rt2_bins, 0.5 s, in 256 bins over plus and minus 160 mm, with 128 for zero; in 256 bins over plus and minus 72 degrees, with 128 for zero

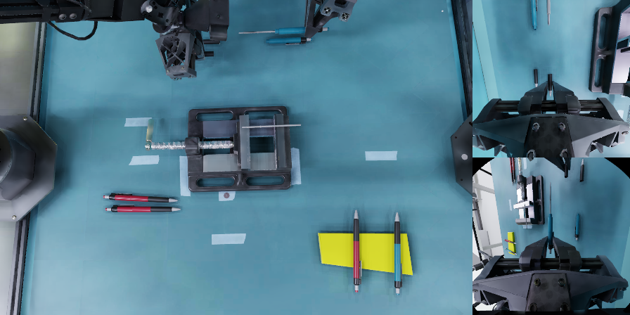R 220 -108 124, -47 34 -81, 86 0 -51, 8. L 221 94 34, 5 -35 -94, -100 1 -5, 8. Camera -156 1 782, 22 3 -98, -1 -100 -4

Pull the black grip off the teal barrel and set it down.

0 128 128 128 128 128 128 255 128 128 120 128 130 128 255
